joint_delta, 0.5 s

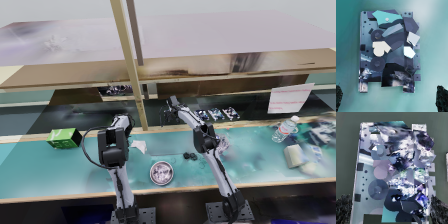R joints 21 154 141 -43 6 6, 604 -8 50, 55 11 -83, 22 -97 2, 78. L joints 5 121 90 -68 -30 -113, 351 350 65, -19 49 -85, 91 41 4, 93. Camera -118 49 854, 69 -3 -72, -6 -100 -3

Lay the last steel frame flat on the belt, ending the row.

R498488488519495500459 L497520498487478493501
